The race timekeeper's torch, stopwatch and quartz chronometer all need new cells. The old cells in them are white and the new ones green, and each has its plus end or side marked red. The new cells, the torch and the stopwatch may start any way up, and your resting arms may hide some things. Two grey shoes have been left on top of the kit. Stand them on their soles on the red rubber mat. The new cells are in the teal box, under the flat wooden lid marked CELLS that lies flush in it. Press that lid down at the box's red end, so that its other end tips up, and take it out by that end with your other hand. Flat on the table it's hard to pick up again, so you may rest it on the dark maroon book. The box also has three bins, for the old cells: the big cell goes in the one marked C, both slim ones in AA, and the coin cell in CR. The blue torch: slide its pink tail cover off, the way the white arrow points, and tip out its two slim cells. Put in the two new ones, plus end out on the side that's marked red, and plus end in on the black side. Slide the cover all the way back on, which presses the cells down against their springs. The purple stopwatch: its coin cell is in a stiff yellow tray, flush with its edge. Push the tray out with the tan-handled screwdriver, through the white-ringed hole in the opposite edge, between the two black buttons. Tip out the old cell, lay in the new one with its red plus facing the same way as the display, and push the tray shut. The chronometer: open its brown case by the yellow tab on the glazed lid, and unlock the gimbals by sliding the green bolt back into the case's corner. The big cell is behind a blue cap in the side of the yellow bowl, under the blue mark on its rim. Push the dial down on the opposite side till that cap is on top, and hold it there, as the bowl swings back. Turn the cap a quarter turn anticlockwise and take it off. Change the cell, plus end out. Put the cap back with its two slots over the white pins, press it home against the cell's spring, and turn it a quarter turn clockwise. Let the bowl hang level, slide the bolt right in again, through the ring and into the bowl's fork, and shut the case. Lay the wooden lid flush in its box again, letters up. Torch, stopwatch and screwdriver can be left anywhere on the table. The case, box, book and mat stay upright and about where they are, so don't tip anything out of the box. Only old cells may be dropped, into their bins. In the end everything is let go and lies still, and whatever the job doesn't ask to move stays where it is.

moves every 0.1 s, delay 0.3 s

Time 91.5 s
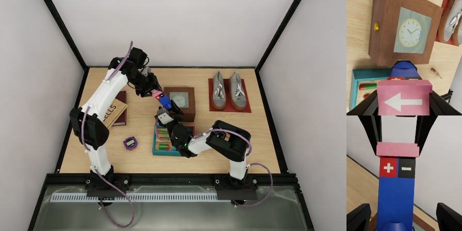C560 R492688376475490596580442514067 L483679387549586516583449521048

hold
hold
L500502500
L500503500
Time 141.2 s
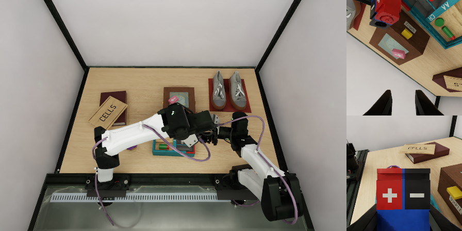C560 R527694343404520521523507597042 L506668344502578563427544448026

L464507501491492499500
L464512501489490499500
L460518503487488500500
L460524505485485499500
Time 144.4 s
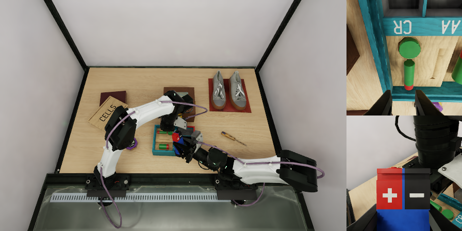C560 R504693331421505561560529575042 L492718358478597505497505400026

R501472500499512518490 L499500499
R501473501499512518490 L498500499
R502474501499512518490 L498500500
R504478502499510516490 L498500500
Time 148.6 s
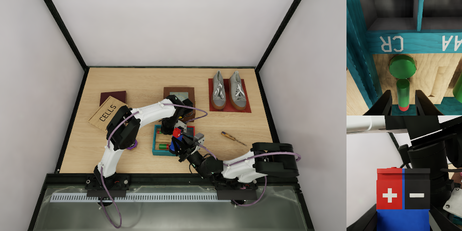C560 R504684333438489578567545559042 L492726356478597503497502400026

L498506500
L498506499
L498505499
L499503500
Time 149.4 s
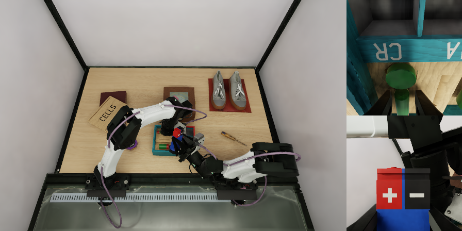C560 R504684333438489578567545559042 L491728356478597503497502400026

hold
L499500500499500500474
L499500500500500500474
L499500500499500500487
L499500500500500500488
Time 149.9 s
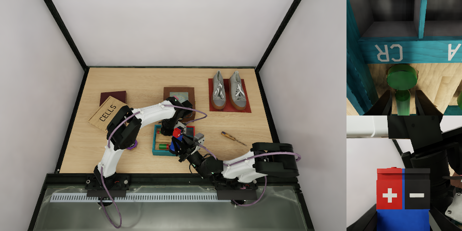C560 R504684333438489578567545559042 L491728357478597504496503400014

L499500500500500500488
L494478499500498497490
L489456499500496495490
L479439497500491488490
L471424495501488482490
L468420492502485479490
L473428489501485478490
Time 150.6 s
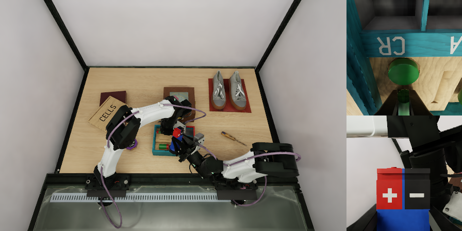C560 R504684333438489578567545559042 L490725357481598501500501400013

L487442486499486478490
L496451485498486478490
L503455486497484477490
L507453487498483476490
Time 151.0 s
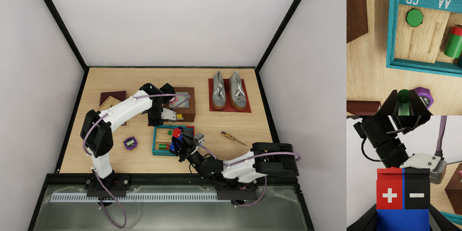C560 R504684333438489578567545559042 L480702358502600506515505401013

L512451488499483474490
L516449489500482474490
L520448491500482473490
L524448493501482472490
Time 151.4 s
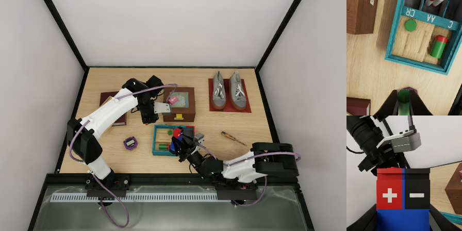C560 R504684333438489578567545559042 L480691355519598505529500404013

L530447497502481470490
L534445499504481469490
L539446499504481469490
L544449498504482469490
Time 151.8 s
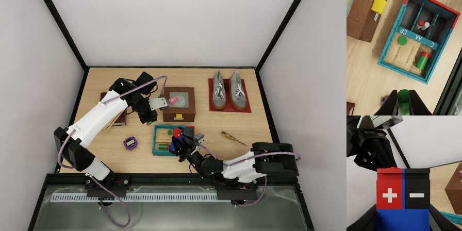C560 R504684333438489578567545559042 L483681352536593509544491410013

L551455497503484471490
L555458498502484471490
L549462502503486475490
L546467503504486476490
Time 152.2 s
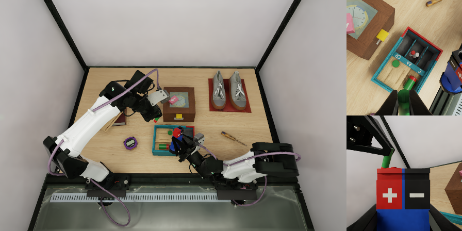C560 R504684333438489578567545559042 L491670351553582519556483419013

L541468503505486478490
L539471502505487479490
L533469502506489481490
L522473502506491483490
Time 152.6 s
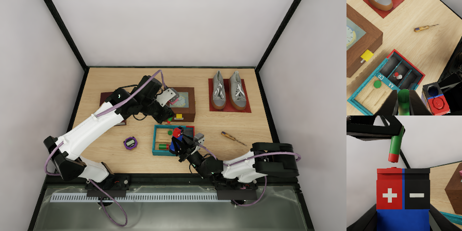C560 R504684333438489578567545559042 L504668350562574524561473425013

L513477501506494486490
L508481499505496488490
L507480497506497489490
L507479496506498489490
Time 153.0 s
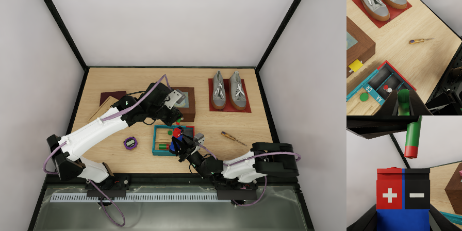C560 R504684333438489578567545559042 L510669349565570529565469430013

L507480496506499490490
L507480496505499490490
L507482496505499490490
L507482496504499491490
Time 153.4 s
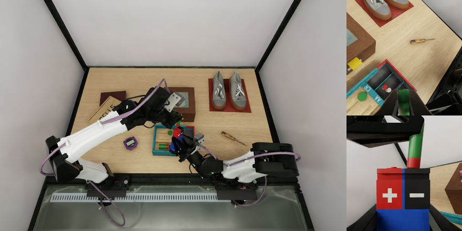C560 R504684333438489578567544559042 L510671348566569531565469431013

L507481496504499492490
L507481496503500492490
L507481497503500492490
L507481497503500492490
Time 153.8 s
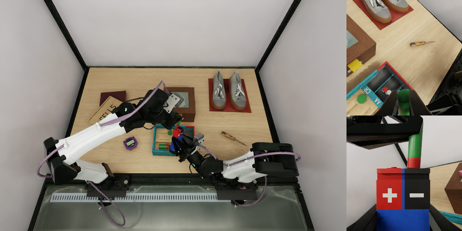C560 R504684333438489578567544559042 L510671348567567533565469431013

L507481497503500493490
L506482497503500493490
L505484498502500494490
L503488501502500495490
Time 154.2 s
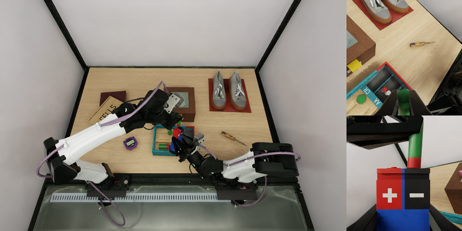C560 R504684333438489578567544559042 L510670347567566533565469431013

L502493502
L501498502
hold
hold
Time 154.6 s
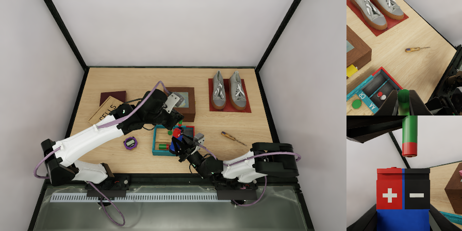C560 R504684333438489578567544559042 L511666346571561535563467430013

hold
L501504498
L501507497
L501509496
L500511496
L500507496
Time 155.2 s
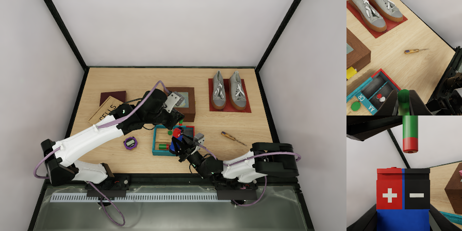C560 R504684333438489578567544559042 L512666346571561535563466430014

L500502498
hold
hold
hold
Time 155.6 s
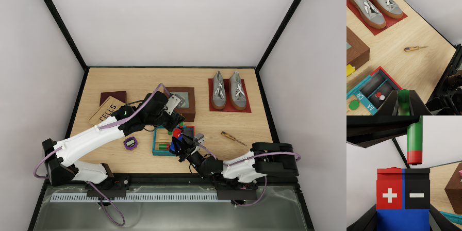C560 R504684333438489578567544559042 L512668345571562533562466430014

L498501500
L498501500
L498502500
hold
hold
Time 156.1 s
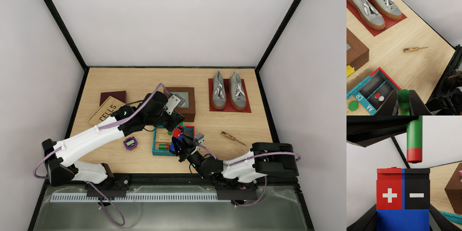C560 R504684333438489578567544559042 L512668345571561534562466429013

hold
hold
hold
L500502498501501501490
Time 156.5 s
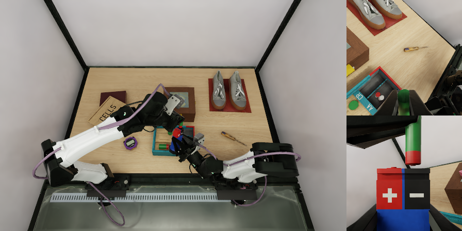C560 R504684333438489578567544559042 L512668345571562534563466430014

L501505497502502502490
L501507495502502503490
L500507495503503504490
L500505497503502503490
L499505498502502503490
L499504499502502502490
L499502499501502502490
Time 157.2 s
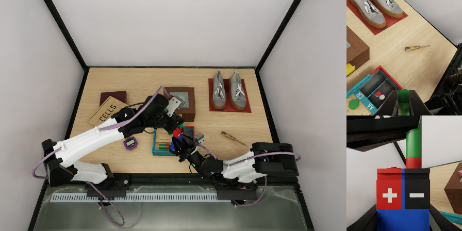C560 R505684333439489578567545559042 L512670344570562535563468429014

L499501499501502502490
L500501499501502502490
hold
hold
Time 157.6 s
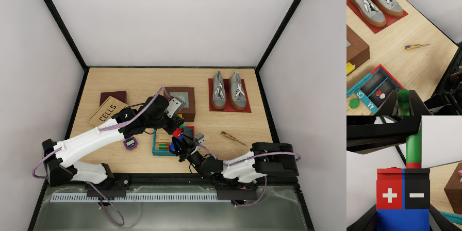C560 R505684333439489578567545559042 L512670344570563534563469428014

hold
hold
hold
L498504498
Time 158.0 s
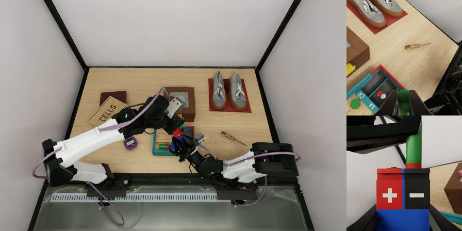C560 R505684333439489578567545559042 L512670344570563534562470427014

L498508496
L498508496500500500514
L498507496500500500513
L498504498500500499512
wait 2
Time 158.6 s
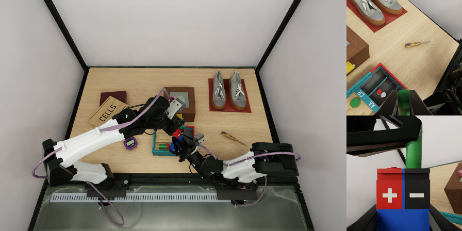C560 R505684333439489578567545559042 L512673343569564533562471427025

hold
L491489503501499499500
L482476506
L479470507502499500500
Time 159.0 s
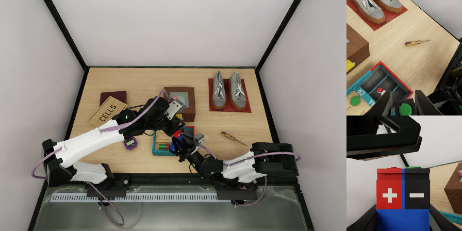C560 R505684333439489578567545559042 L511673342569564533562471427026

R504505513501501495490 L480478519503498502525
R507511527503502491490 L486491527503499503525
R510517538504503486490 L489507534503499505516
R508519532503502486490 L494512528501500505500
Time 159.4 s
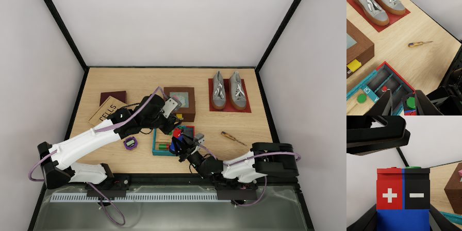C560 R504684333438489578567544560042 L507667345569562537563473427035

R504524528503500482490 L498514529502501505500
R502528528503499480490 L499514530503502504500
R504531535504500478490 L499515537504501503500
R504526530503500482490 L500512532504500502500
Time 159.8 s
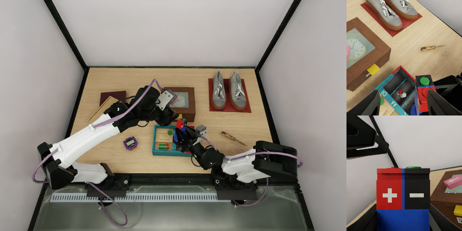C560 R509685345443490582573538556042 L503670354565565540567478429050

R502520529504499483490 L501514531504501502500
R501513530505499485490 L501518530504501502500
R503513538506500484490 L499524535504500502500
R504510532506501487490 L499523530502500502500
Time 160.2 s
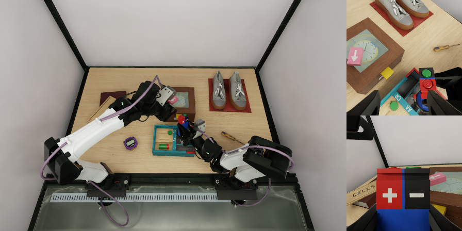C560 R512694355444500583581523554042 L501674363561566543568483429050

R500505517505499491490 L499527530502500503500
R496497505505498496490 L500527531503500502500
R495492501504498499490 L499531535504500502500
R497492503504500501490 L497537537503500503500
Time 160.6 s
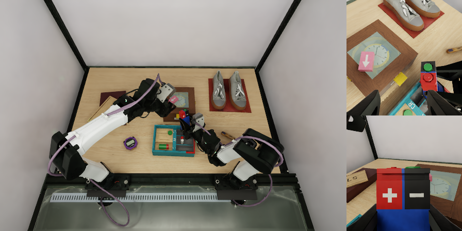C560 R514700365447507584584510553042 L500680371559567546570488429050

R498492503503500501490 L497537537504500503500
R499492503503501501490 L498533534504500502500
R499492503503501501490 L500524525504500501500
R500494502 L500520522503500500500
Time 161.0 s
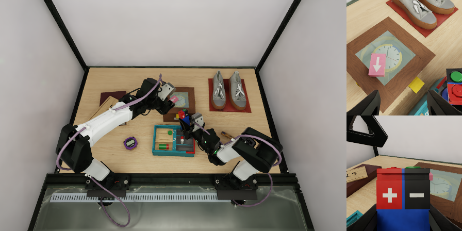C560 R513700364444507583583509555042 L499690381555567549571493430050

R501496501 L500517520503500500500
R501498501 L498518520
L497520518501499501500
L497519515
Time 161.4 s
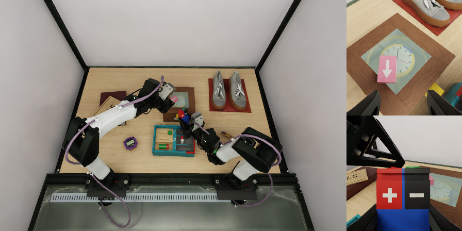C560 R512698365444504583583508555042 L499696387554566552571497430050

L497516512
L497515512500499501500
L496515511
L497516511
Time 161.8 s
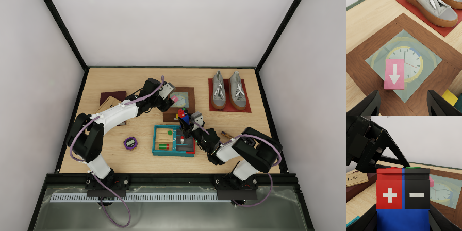C560 R512698365444504583583508555042 L499700391554566553571499430050

L496516510
L496514509
L497511507
L497510505
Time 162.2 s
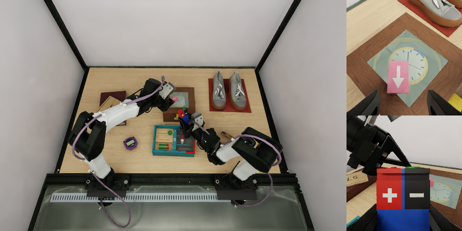C560 R512698365444504583583508555042 L498702393553566554571500430050

L497509504
L497509504
L497510504
L498509503
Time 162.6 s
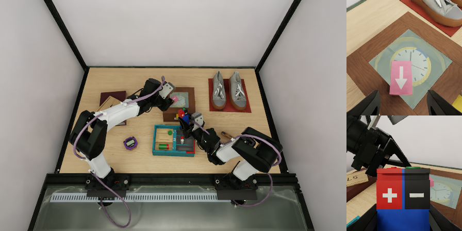C560 R512698365444504583583508555042 L498702393553565554571500430050

L499506501
L501502500
hold
hold
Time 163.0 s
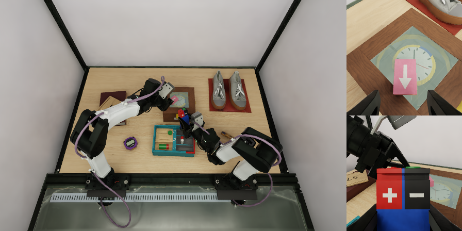C560 R512698365444504583583508555042 L497705394552567554572500431050

hold
hold
hold
L503505503501500500500
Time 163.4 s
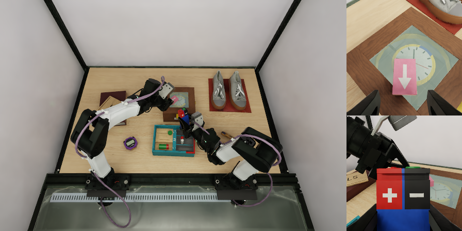C560 R512698365444504583583508555042 L498704394552566553572499430050

L507511507
L509515509
L510515509500501501500
L510508508
L509499507
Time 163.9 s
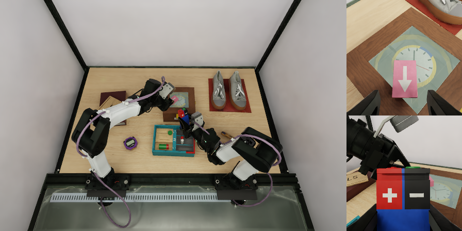C560 R512698365444504583583508555042 L499708396552567553572499430050

L511493508504501498500
L512491508504501498500
L512493509504501498500
L513495509503501499500
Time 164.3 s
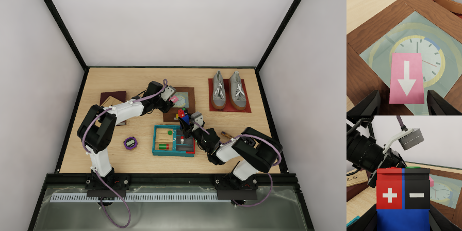C560 R513698365444504583583508555042 L499713396551569551572498430050

L512497508
L510497506
L508497504
L506497502
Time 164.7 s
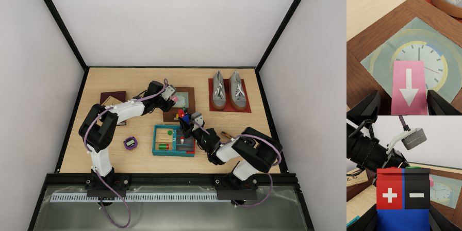C560 R513698365444504583583508555042 L501713399552567553572499430050

L506497501
L505497501
L505497501
L505497500
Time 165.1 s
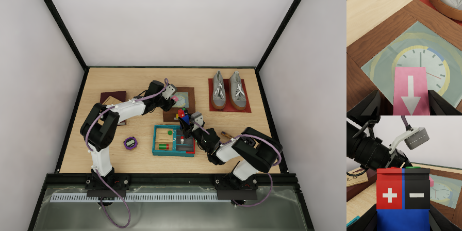C560 R513698365444504583583508555042 L501713400553566553572499430050

L504497499
L502497499
L500497500
L498498501
L498498501
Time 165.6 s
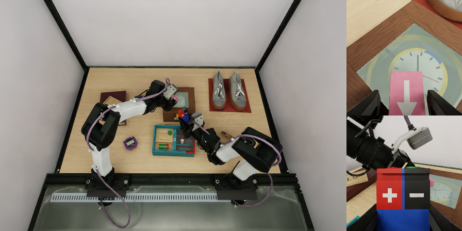C560 R513698365444504583583508555042 L503713399553567552571499429050

L499498501
L499498501
L499498501
L499498501
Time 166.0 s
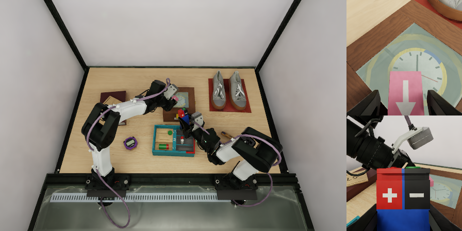C560 R513698365444504583583508555042 L503713399552567553571500430050

L500498500
L500498500
L500498500
hold
hold
L501498500
L501498500
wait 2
L500498500501500499460
L500498500501500500460
L500498500501500500464
L500499500501500500470
L500498500500500499470
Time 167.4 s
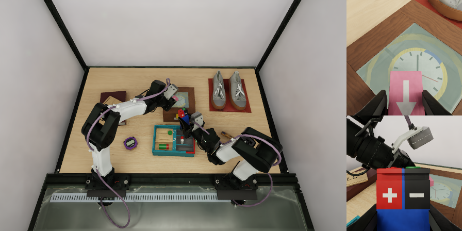C560 R513698365444504583583508555042 L503713400552567553571500430031

L500498501500500499470
L499479495499501499490
L499459488497501498490
L497444475494503497490
L497434465491503494490
L494442453486504494490
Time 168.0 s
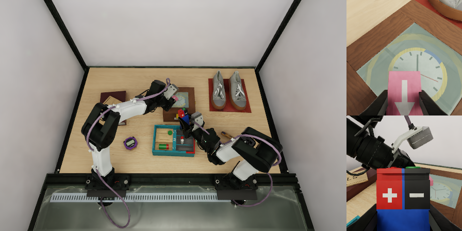C560 R513698365444504583583508555042 L502712399552568552571499430031

L492457444480505494490
L492476441477505496490
L494489440476506496490
L495495444478505496490
